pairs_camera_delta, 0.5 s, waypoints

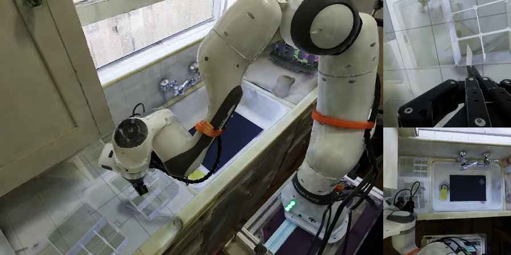R -184 185 801, -17 51 84, 54 76 -35, 1. Camera 868, 0 -69 -73

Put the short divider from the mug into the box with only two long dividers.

position x=-100 y=+145 z=-97 rotation rx=-10.3 ry=-4.7 rz=-21.8 grip=-1
